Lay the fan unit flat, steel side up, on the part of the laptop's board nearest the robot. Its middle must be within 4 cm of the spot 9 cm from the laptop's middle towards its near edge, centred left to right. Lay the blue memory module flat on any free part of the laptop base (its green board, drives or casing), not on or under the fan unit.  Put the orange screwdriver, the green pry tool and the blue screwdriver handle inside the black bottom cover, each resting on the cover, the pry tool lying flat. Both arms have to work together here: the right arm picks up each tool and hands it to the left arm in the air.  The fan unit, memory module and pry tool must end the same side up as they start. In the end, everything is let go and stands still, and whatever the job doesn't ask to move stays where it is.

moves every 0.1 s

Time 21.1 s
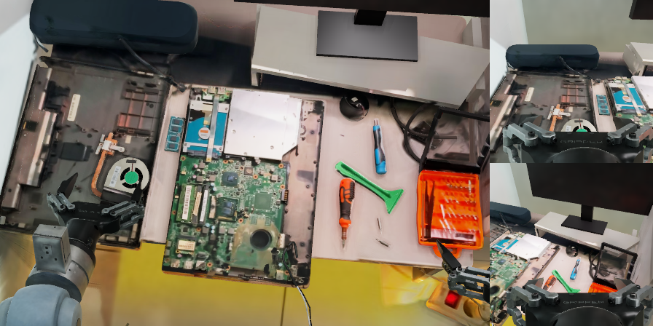C571 R579709299475559577595501530104e574667155 L446743331512556582599498487104e435693177

R489504504500496500500 L496499491500499500493
R477509508500491500500 L491497482501499500493
R469512511500488501500e533498514 L487496475501498500481e478480475
R468513511500488501500e536499517 L486497472501498501485e473476473
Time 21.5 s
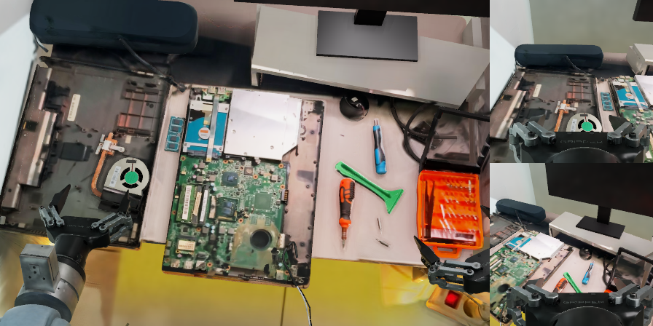C571 R570712303466559573591501542104e582668158 L441741324510555583599498489090e431689171

R467515510500488500500 L489497471501499502490
R480509507501492500500 L495499481
R480508507501492500500 L491498482500499500486e486483485
R472512509500489500500 L488495478501498500486e483477481
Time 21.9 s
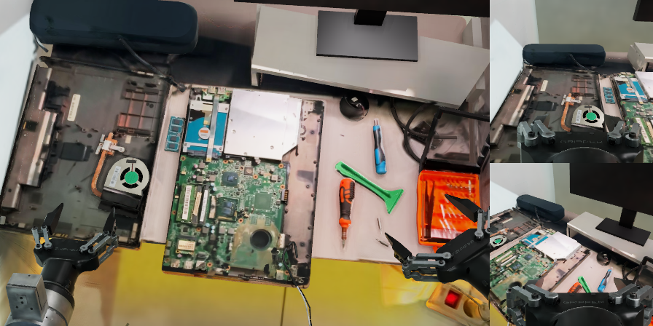C571 R560716307456558568584500554104e591670165 L438740315509554584600499490077e426681163

R466513511500487501500e529507531 L486497472500498501490
R480509507500492500500e521502520 L492498482
R481509507500493500500 L491498482501499501486
R472512509500490500500 L489495478502499500486e492476482
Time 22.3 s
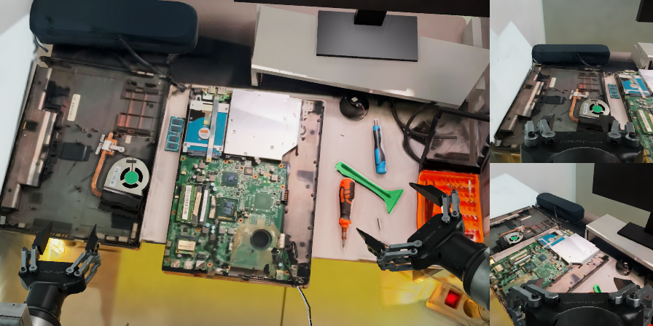C571 R549720311447558562576500565104e599672174 L434739307507552585600499492064e423673156

R467513511500487500500 L487498471500498500490e491471480
R480508507500492500500 L491498482
R481508507500493500500 L494499486500499501490
R472512508500490501500e513507532 L492496485501499501490
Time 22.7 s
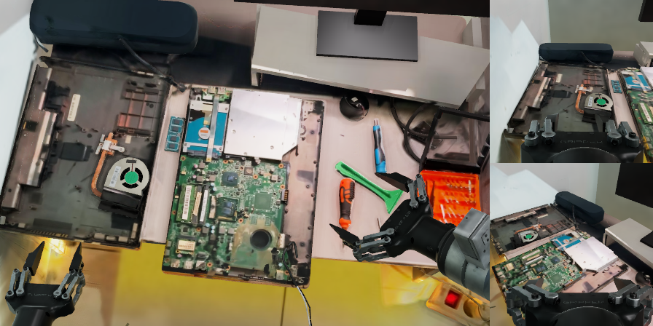C571 R539724315439558554566501575104e604676185 L430738300505552585600500494053e421665151

R467513511501488501500e512510539 L490498481500499500493
R481510507500493500500 L494499488
R480509506500494500500 L496499493
R473512507500491500500 L498498494e494492497
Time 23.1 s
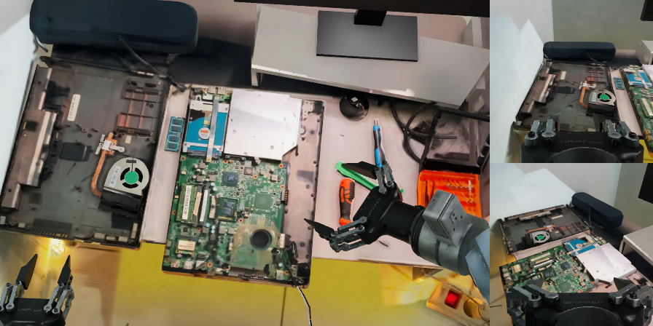C571 R529728318432557546557501582104e607680197 L427737295505552585600500495049e421661148

R467514509500490500500 L497498493501499500500e493490497
R481509507500494499500 L498499495
R479508506500494500500 L501501497
R472512507500493500500
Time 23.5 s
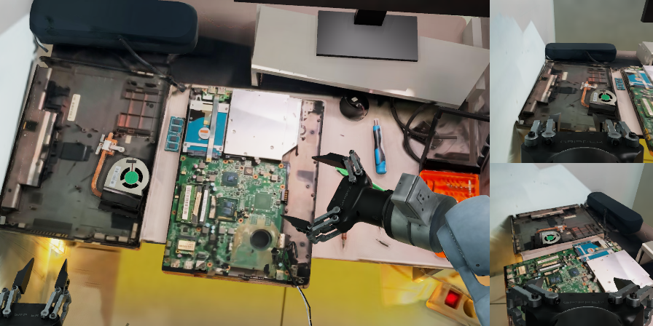C571 R519733322428558539548500588104e606684208 L427737294504551586600500495049e420659147

R466513508500492501500
R478508505500495501500
R479509505500496500500
R471512505500495500500
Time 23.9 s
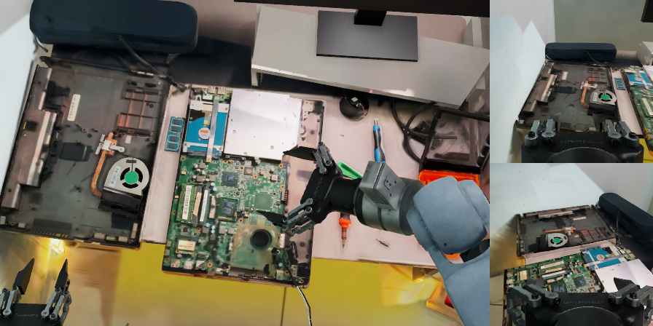C571 R509737325425557533541500591104e602689217 L427737294504551586600500495049e420658147

R464512505500494501500
R478508503500497500500
R479509503500498500500
R472512504500498500500
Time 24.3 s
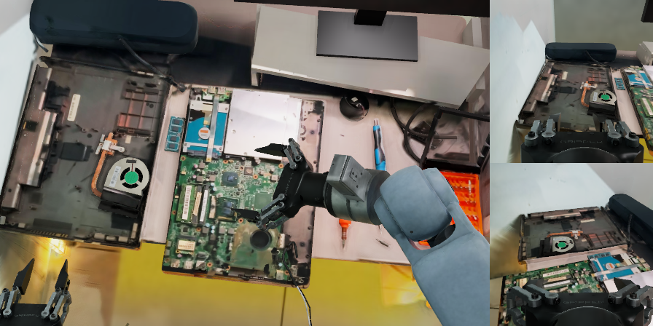C571 R498741327424557530536500593104e596693223 L427737294504551586600500495049e420658147

R464513504500497501500
R478508502
R478508502
R471512504500498500500
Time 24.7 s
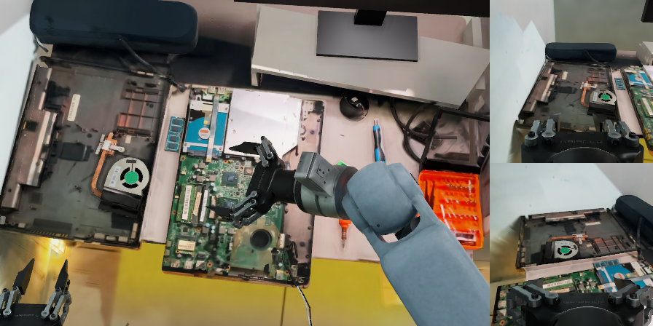C571 R488745329423557528534500594104e590696228 L427737294504551586600500495049e420658147

R463513502499497500500
R479509503
R478508502500498500500
R472512504
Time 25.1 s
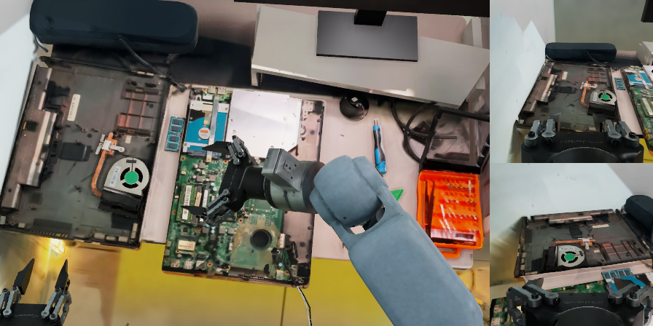C571 R477749331422557526532500595104e583699234 L427737294504551586600500495049e420658147

R464513503500497501500
R478509501
R480510503
R475511503500499499500
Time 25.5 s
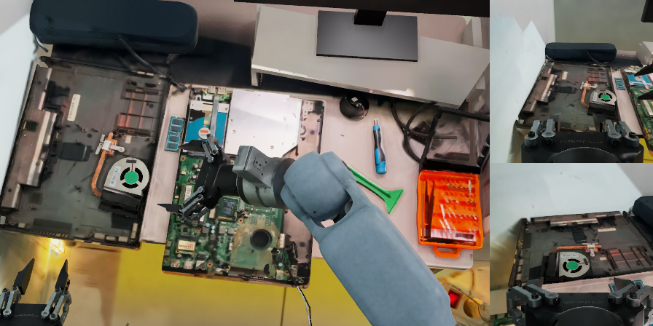C571 R467753332421557524529500596104e575701238 L427737294504551586600500495049e420658147

R471509500
R479508502500498500500e491499516
R487506502e499497515
R490505502
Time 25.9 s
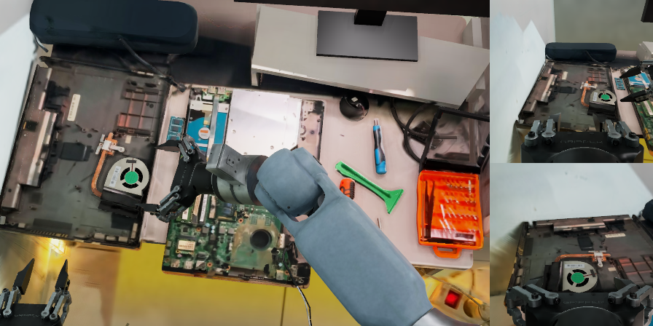C571 R459756333421557523528500596104e571701244 L427737294504551586600500495049e420658147

R491506501
R489504500 Le495499501
R490503500500499500500e499497511 Le495499501
R492502501e502496512
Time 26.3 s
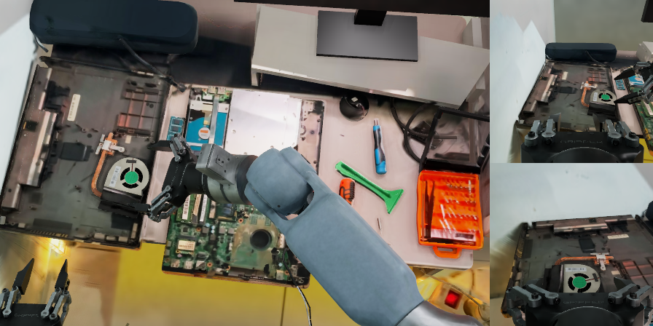C571 R455757334421557522527501596104e570700246 L427737294504551586600500495049e419658148

R495503501
R496504500
R494503500500499500500
R493501500e501497510
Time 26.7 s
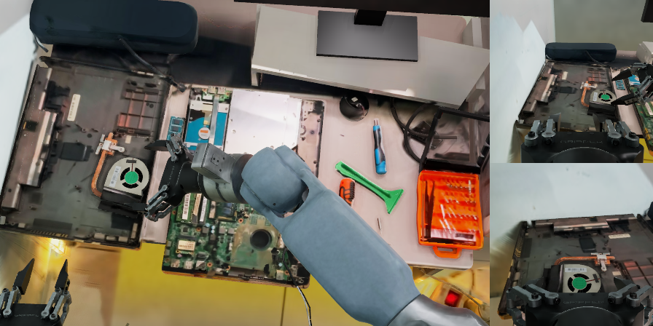C571 R453758334421557522527500596104e569700248 L427737294504551586600500495049e419658148

R496500500e503497508
hold
R501502500
hold
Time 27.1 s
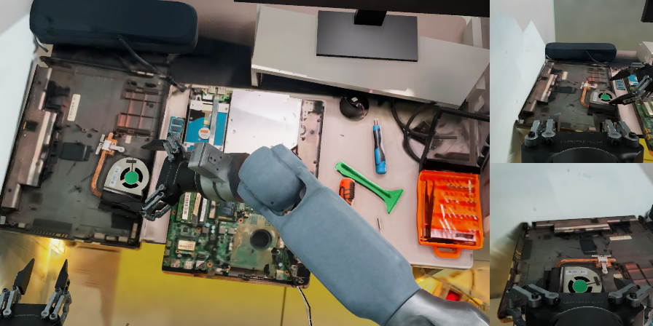C571 R453758334421557521526500597104e570699250 L427737294504551586600500495049e419658148

hold
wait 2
R497505500
R493509500500502500500
R490514499
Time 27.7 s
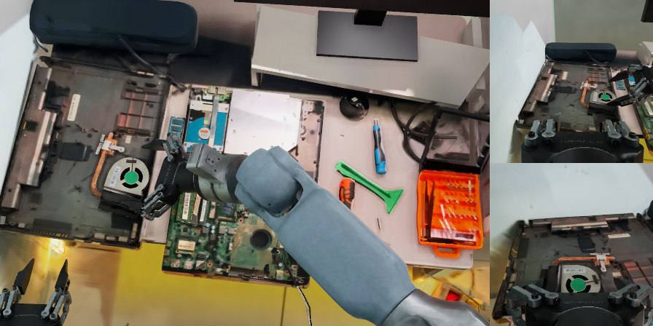C571 R451760335421557523528500596104e568699250 L427737294504551586600500495049e419658148

R489516497500502501500
R494516498e498499505
R496513497e501497509
R500508500
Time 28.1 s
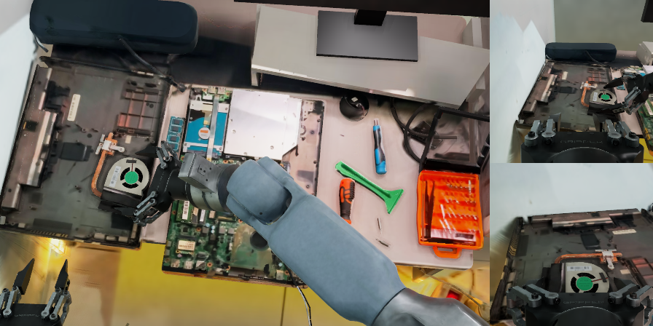C571 R448766334421556524529500596104e567699251 L427737294504551586600500495049e419658148

R501505501
R500503500
hold
R498499500500500500460
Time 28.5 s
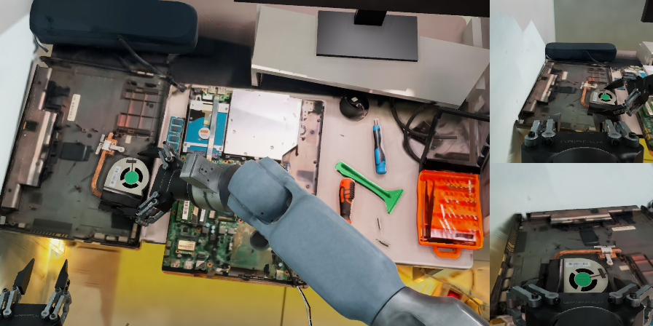C571 R449767335421557524529500596099e567699252 L427737294504551586600500495049e419658148

R498499499500500500460
R498499499500500500460
R498499499500500500460
R498499499500500500460
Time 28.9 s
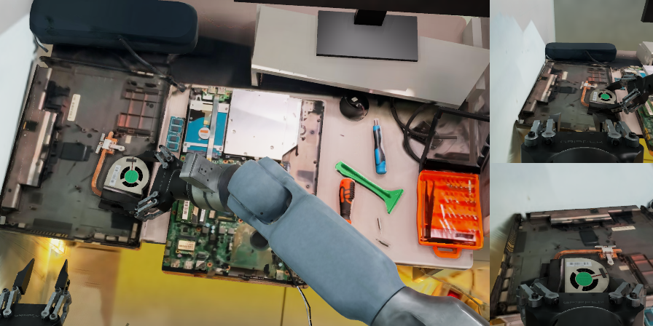C571 R449767335422557524529500596088e567699252 L427737294504551586600500495049e419658148

R498499499500499500460
R498491499
R499484500
R501472500e514495505
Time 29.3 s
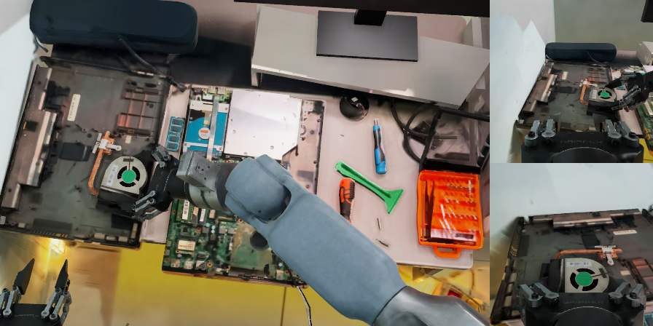C571 R449763334422557523529500596088e568699252 L427737294504551586600500495049e419658148

R504466501e518494506
R506467500
R506472497
R505485498
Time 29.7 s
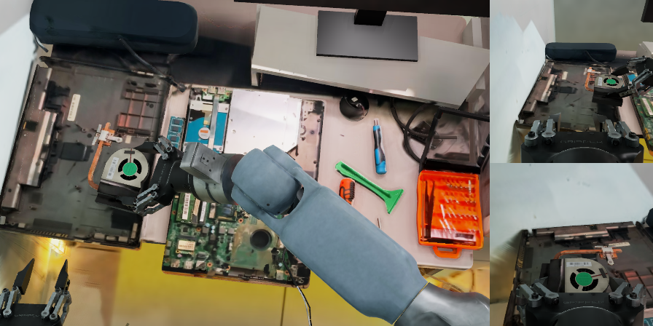C571 R451752333422557524529499596088e574697253 L427737294504551586600500495049e419658148

R502494499
hold
hold
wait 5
R511500495500502500490
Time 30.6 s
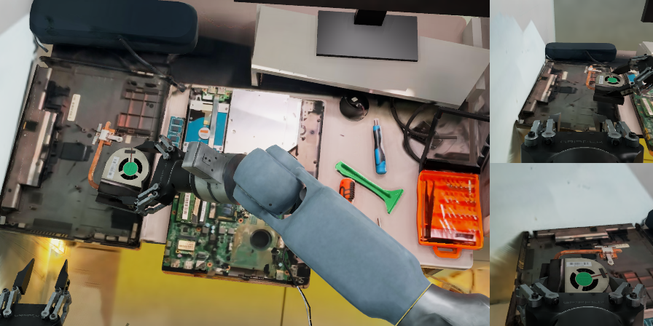C571 R452751333421557524529500596088e576697251 L427737294504551586600500495049e419658148

R522501490500503500490
R530502486499504500490
R531499486500504500490
R532498485500504500490
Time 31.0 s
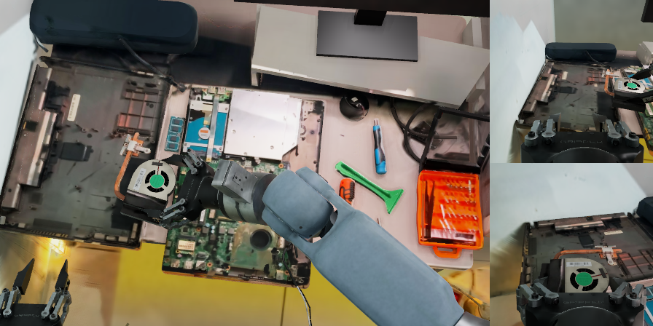C571 R464752327423557528534500594088e585696242 L427737294504551586600500495049e419658148

R531498484500504501490
R531499485501504501490
R531499485500504500490
R532499485500504500490
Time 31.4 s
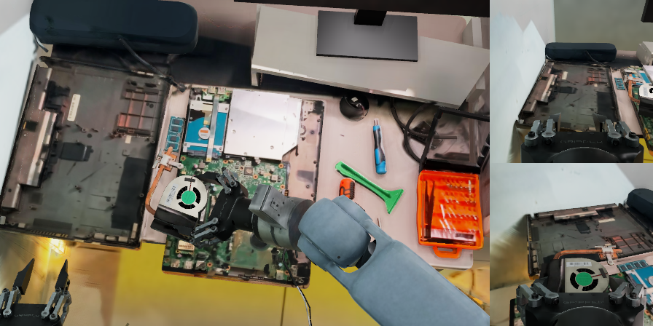C571 R477752320425557532540500592088e595693231 L427737294504551586600500495049e419658148

R532498485501504500490
R531500485500504500490
R530501485500503501490
R532503486500504500490
